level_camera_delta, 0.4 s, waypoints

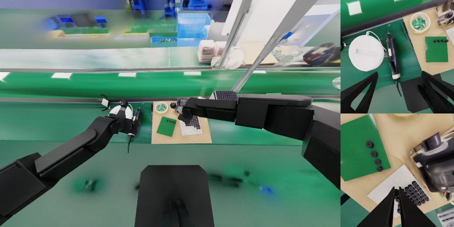R 84 595 297, -8 99 7, 53 -2 85, 10. L -212 506 237, 13 87 47, 96 0 -27, 99. Base. Camera 632, 0 87 50, 100 0 0

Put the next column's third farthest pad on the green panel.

R423488497503511501499 L500500500500500500501 B500500500
